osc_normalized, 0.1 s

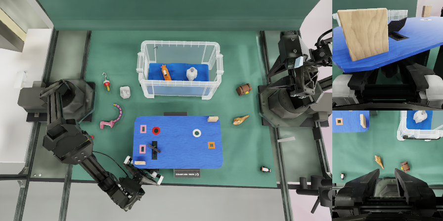R -27 -274 311, 0 42 -91, 100 1 0, 30. L -218 80 96, 88 -48 8, -48 -88 -2, 29. Camera -302 24 873, 30 2 -95, 2 -100 -1

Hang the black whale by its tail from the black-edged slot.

[0.000, 0.000, 0.000, 0.000, 0.000, 0.000, 0.20, 0.001, -0.001, -0.006, 0.000, 0.001, 0.074, 1.00]
